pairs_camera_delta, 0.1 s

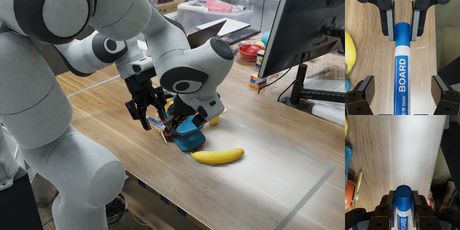R -2 34 1082, -35 57 74, -68 40 -62, 16. L -53 19 1127, 37 91 17, -66 39 -64, 60. Camera 800, 0 -84 -54

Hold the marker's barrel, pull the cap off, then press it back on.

R: position x=+27 y=+15 z=-18 rotation rx=-0.2 ry=+0.1 rz=-0.2 grip=-16 | L: position x=-2 y=-31 z=-5 rotation rx=+1.7 ry=-4.5 rz=+0.8 grip=-1
